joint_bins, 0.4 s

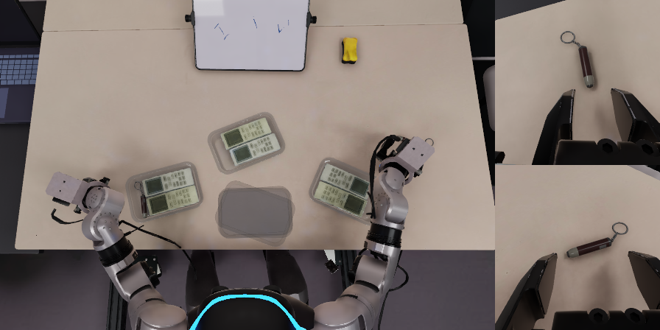R joints -30 -34 -15 18 47 39 -33, 356 -383 37, 66 -56 -50, -64 -76 0, 65. L joints -26 31 31 1 -64 50 73, 273 392 45, 28 67 -69, 93 -38 1, 34. Camera 153 -13 846, 21 1 -98, -2 -100 -2

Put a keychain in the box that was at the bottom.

126 129 133 132 124 123 132 196 100 131 132 159 134 121 143 100
